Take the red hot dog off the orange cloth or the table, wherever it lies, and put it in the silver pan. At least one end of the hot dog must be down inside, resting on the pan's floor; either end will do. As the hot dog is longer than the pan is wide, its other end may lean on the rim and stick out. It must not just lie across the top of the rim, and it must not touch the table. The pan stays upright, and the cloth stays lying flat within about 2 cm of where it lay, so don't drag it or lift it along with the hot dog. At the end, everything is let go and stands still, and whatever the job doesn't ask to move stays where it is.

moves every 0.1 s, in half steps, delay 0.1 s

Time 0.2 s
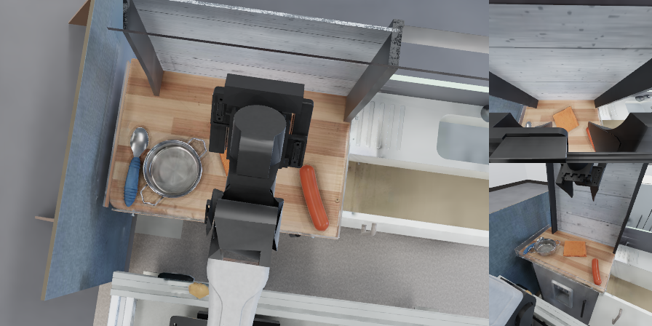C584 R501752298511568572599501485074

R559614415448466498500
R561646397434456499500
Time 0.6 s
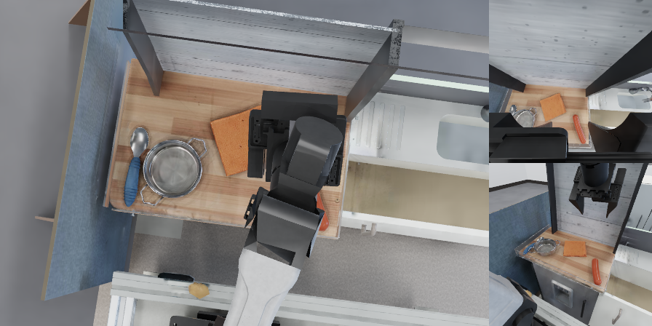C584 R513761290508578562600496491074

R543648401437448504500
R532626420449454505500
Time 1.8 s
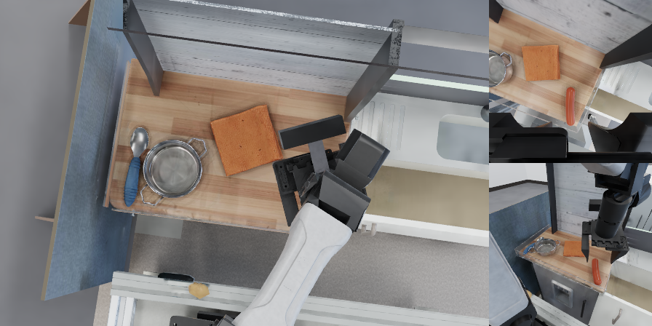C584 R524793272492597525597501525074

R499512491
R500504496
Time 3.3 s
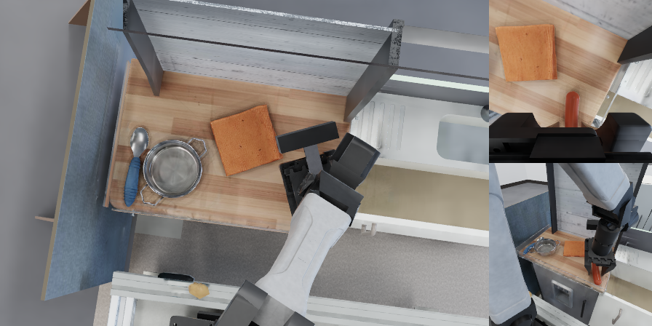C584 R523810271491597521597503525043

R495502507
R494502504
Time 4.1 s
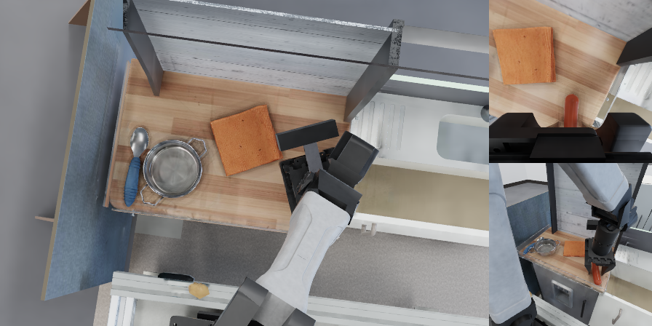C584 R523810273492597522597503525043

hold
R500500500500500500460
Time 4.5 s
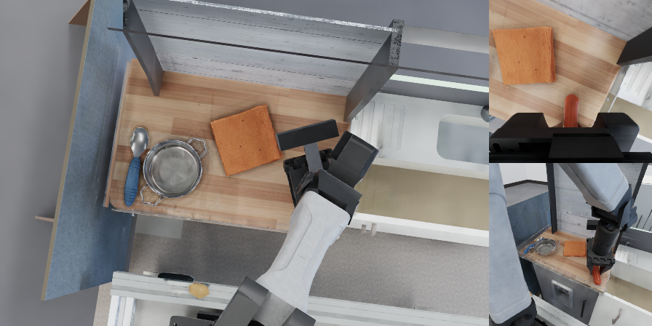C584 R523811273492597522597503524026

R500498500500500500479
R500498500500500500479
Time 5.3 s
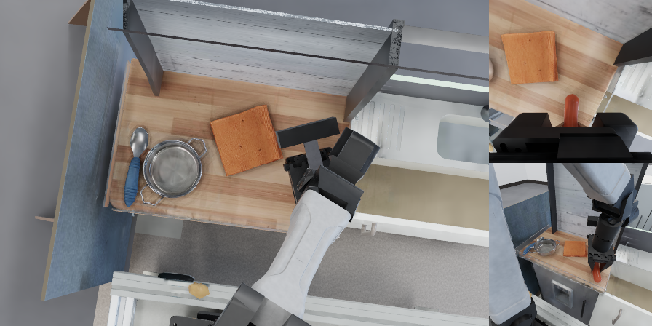C584 R522805273492597522597503524022

R383420529526512505490
R361456530528516510490
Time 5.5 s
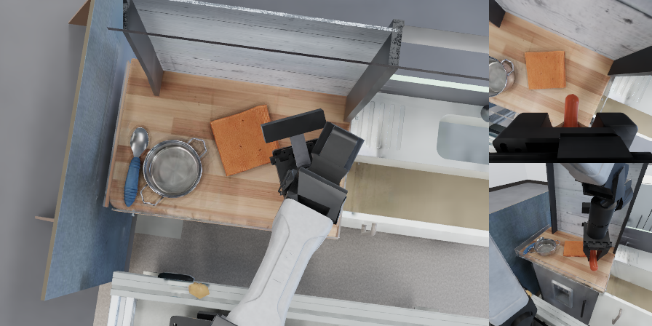C584 R515796277493595530597499525022

R353482529529520513490
R358492537532526512490
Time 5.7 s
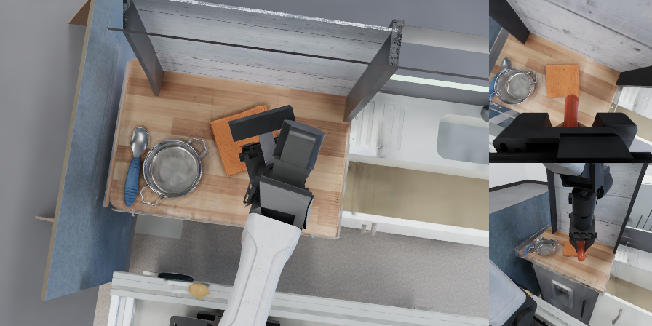C584 R503793279491593536597500525022

R366488551537530509490
R377484561541530509490
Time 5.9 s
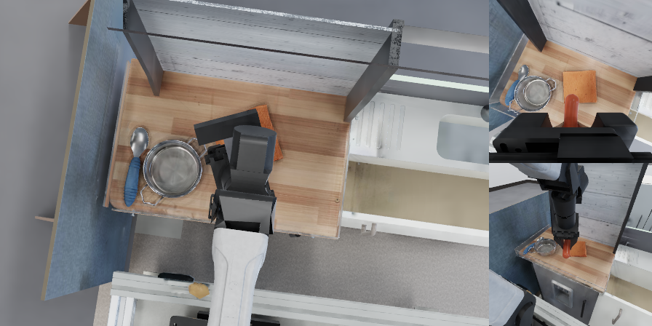C584 R490794279489591540597501524022

R387484563541532509490
R410486559539532510490
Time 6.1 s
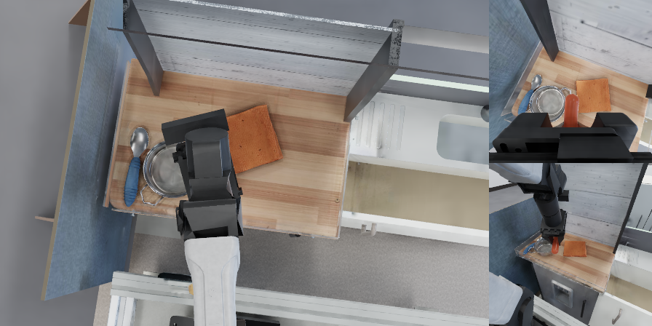C584 R478794282489588547598500522022

R427490554535530509490
R454498545527526508490
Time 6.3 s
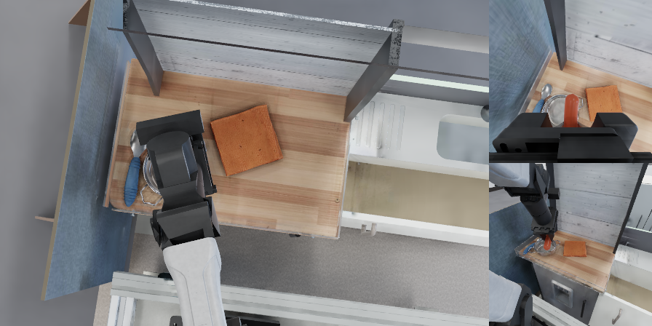C584 R471794285490585552598500519022

R472506536519520505490
R491504524514516503490
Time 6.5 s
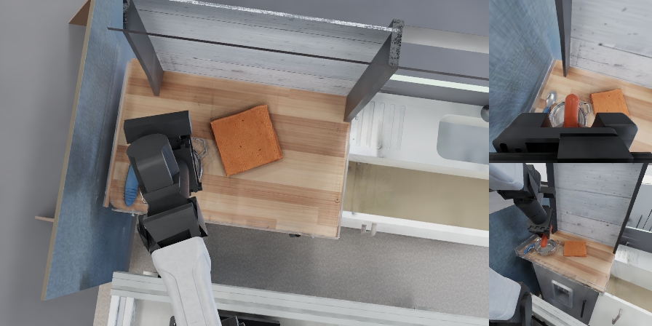C584 R465794288492580559599501513022

R498500516510510502490
R501494513508506501490
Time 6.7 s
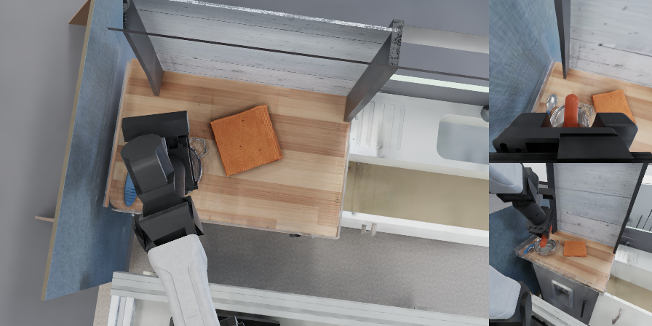C584 R465795289493579561599501510022

R502494511506504500490
R502496507
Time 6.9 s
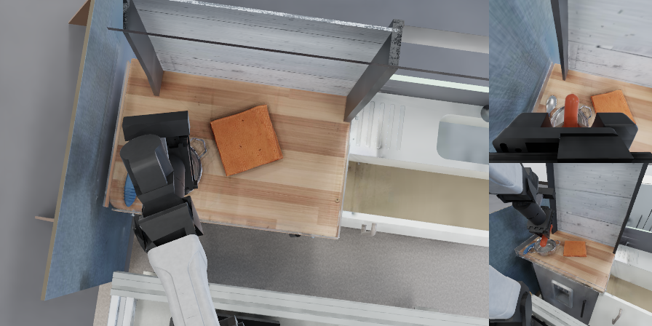C584 R465795290494578562600501509022

R500498504
hold
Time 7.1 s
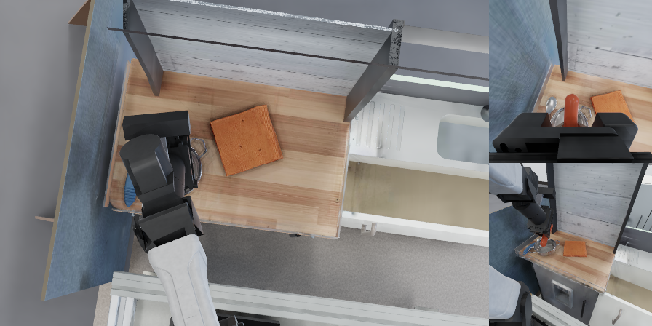C584 R465795290494577563600501508022

hold
hold
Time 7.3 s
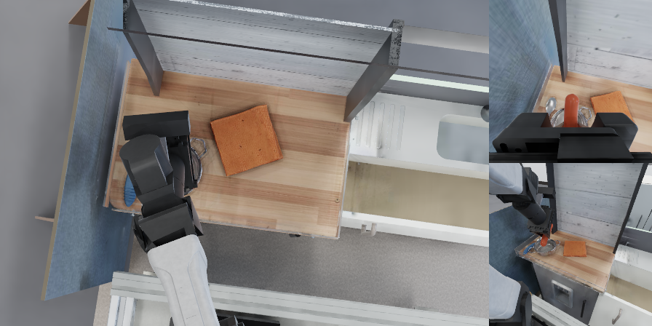C584 R465795290495577564600501508022

hold
hold
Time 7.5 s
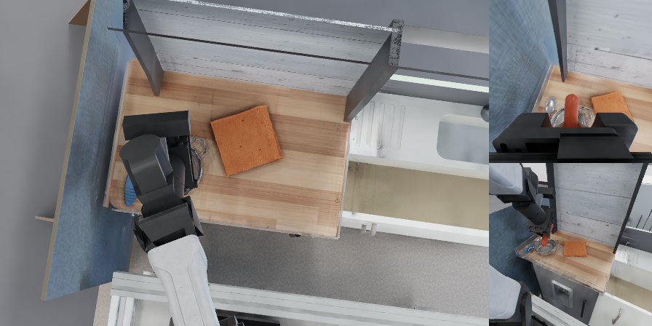C584 R465795291495577564600500508022

R494520500
R489540500
R489552500
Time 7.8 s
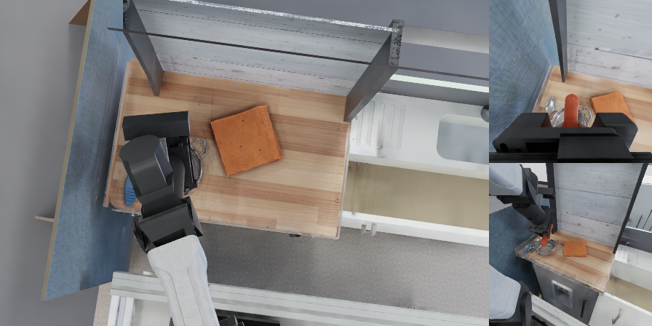C584 R464796290495577564600500508022

R495550502
R497530509
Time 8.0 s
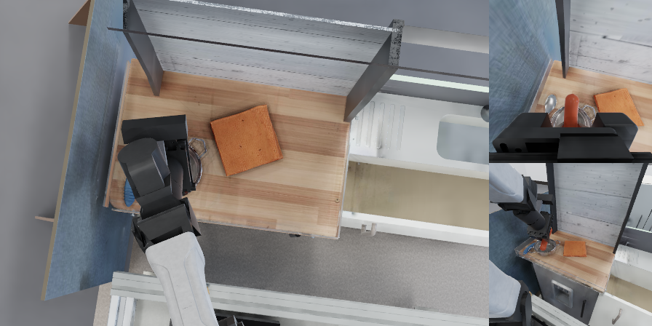C584 R464802289495578562600500508022

R496514516508502503490
R494502515508500503490
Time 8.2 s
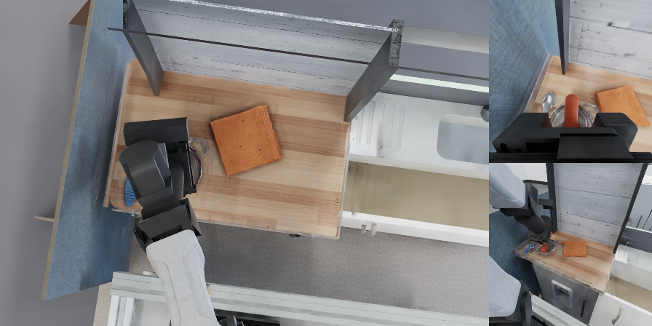C584 R464805289495578562600500508022

R496500511506500502490
R497500508
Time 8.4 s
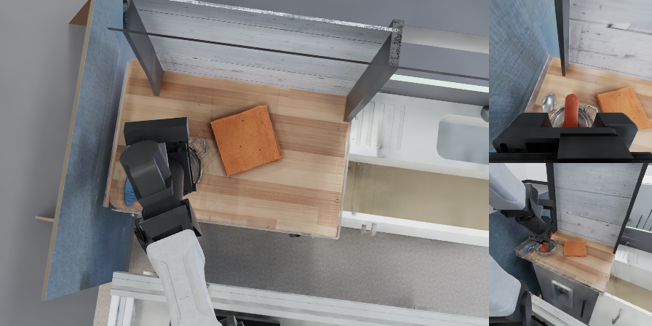C584 R464805290495577563600500508022

hold
hold
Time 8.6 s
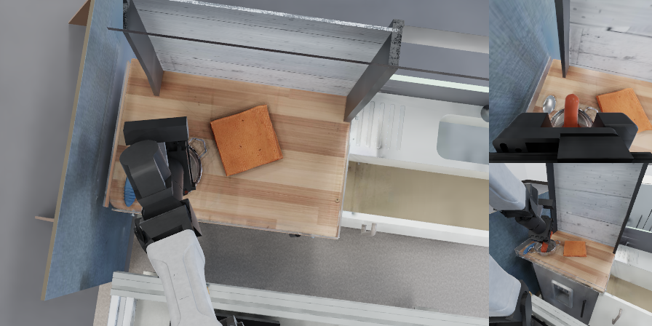C584 R463805290495576564600501508022

hold
hold
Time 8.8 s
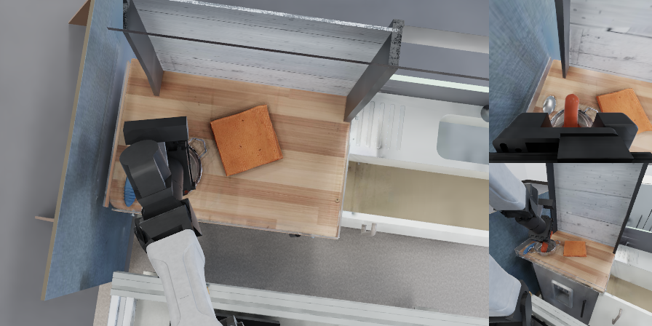C584 R463805291494576564600501508022

R501502498500500500521
R501500498500500500521
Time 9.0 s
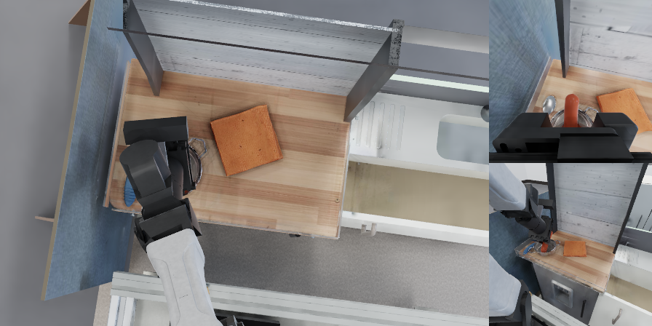C584 R463805291495576564600501508022

R500500500500500500520
hold
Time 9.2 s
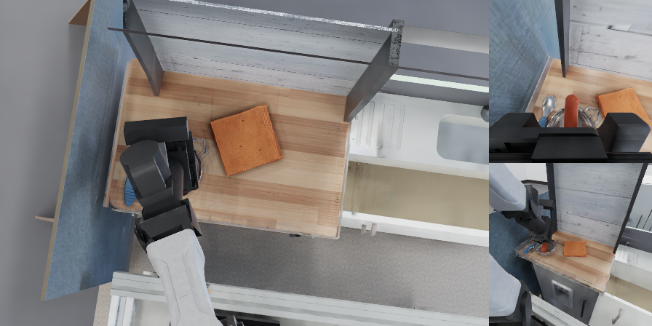C584 R463805290495577564600500508043

hold
hold
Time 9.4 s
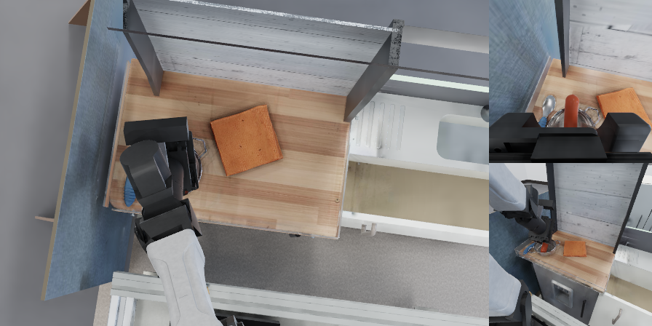C584 R463805290495577564600500508042

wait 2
R501474492
R502450484
R502420467500500500513
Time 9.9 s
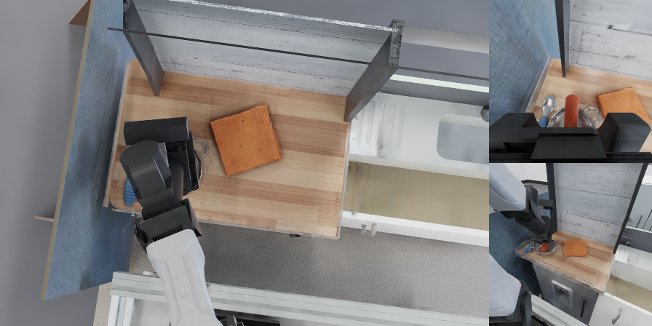C584 R464805290495577564600500508042

R501394456502500501513
R503398450500502500519
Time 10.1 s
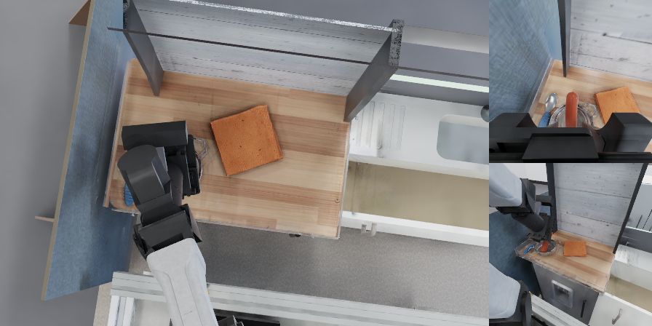C584 R463798288494576565600501508053

R509418441494502498511
R512450443489504496513
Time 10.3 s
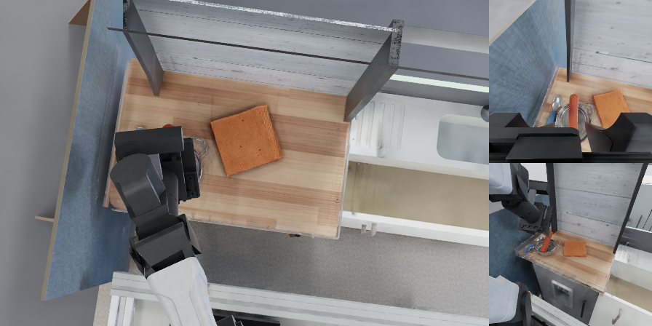C584 R462788286492573568600502509065

R513468447487504495500
R514484462489504496500
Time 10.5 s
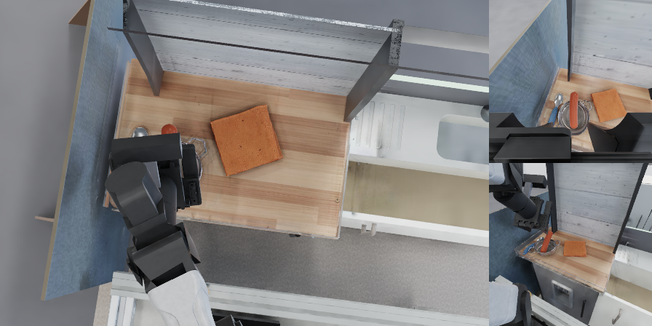C584 R462784283492573567600502509072

R512488474492502497500
R509490486
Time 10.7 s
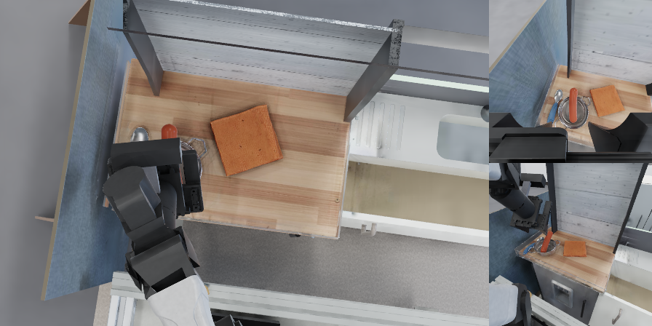C584 R463784280494575565600501508074

R505488491
R504486495
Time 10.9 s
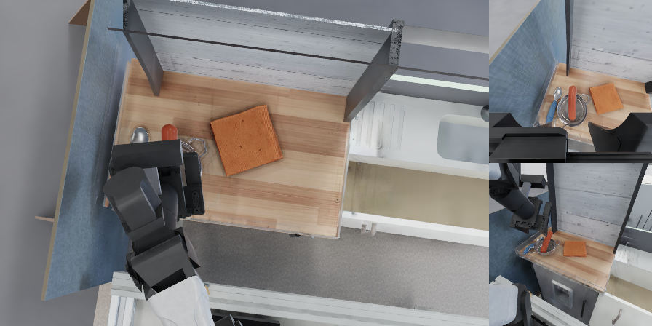C584 R463785279494576564600501508074

R503484497
R503484499
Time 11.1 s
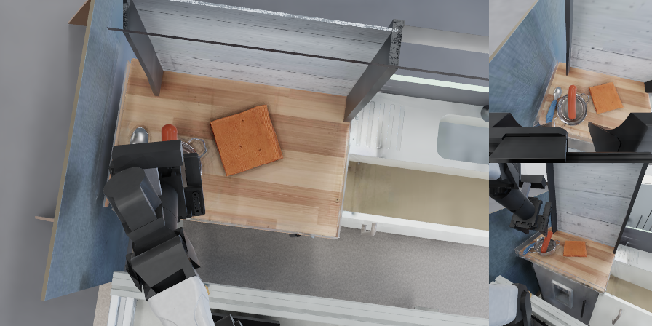C584 R463784279494577564600501508074

R502488501
hold
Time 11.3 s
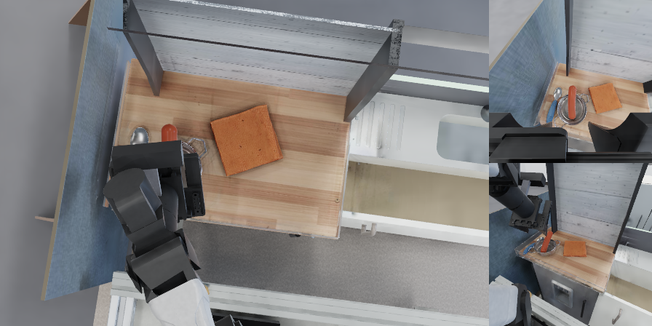C584 R463783279494576565600501508074

hold
hold
